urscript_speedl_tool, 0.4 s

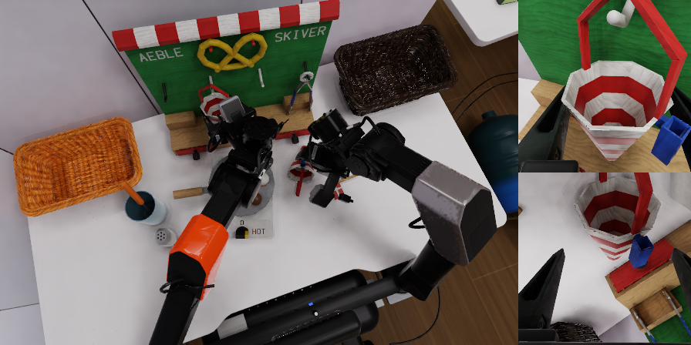R 137 763 244, -34 93 16, -89 -37 28, 84. L -96 685 353, -54 20 82, 84 8 54, 71. Camera 845, 0 96 27, 100 0 0

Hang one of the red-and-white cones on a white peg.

speedl(in_tool([0.000, 0.000, 0.000, 0.00, 0.00, 0.00]), a=5) # right
rq_move(21) # right
speedl(in_tool([-0.010, 0.003, 0.004, 0.00, 0.00, 0.00]), a=5) # left
rq_move(171) # left
